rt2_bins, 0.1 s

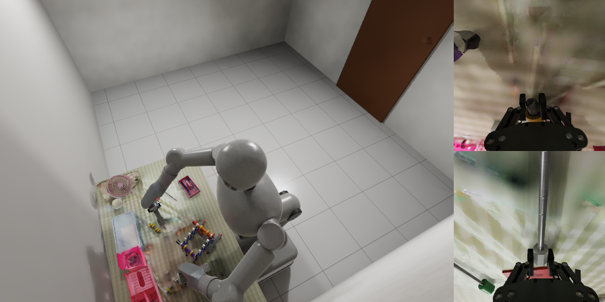R 459 -413 16, 4 -29 -96, 99 15 0, 18. L 418 81 13, 11 -21 -97, 4 98 -21, 18. Camera 327 463 1615, -26 -56 -79, -90 43 0

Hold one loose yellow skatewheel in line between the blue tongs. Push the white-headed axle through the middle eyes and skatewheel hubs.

0 121 136 129 127 127 122 255 128 128 128 128 128 128 134
